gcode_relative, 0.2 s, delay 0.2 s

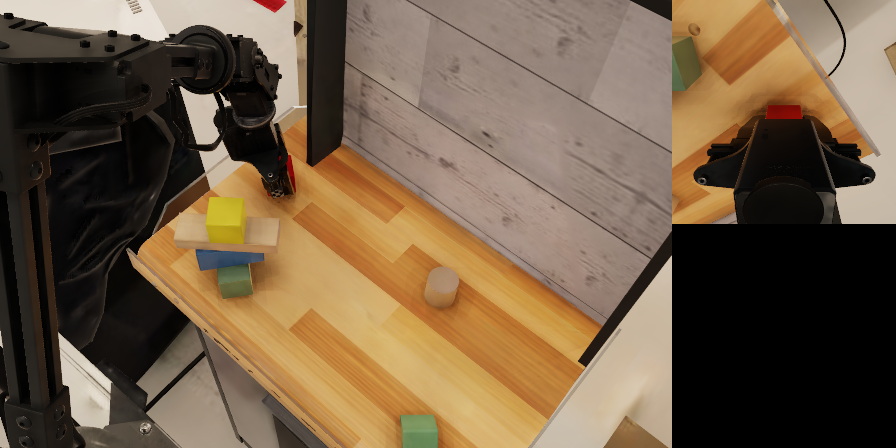R 336 136 20, 12 -12 -99, 65 76 -1, 29. Camera 33 -195 597, 42 36 -83, 65 -76 0

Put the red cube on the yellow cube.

G91 G1 X0.3 Y1.1 Z18.3 A0.5 B-0.4 C-2.4 S0.0
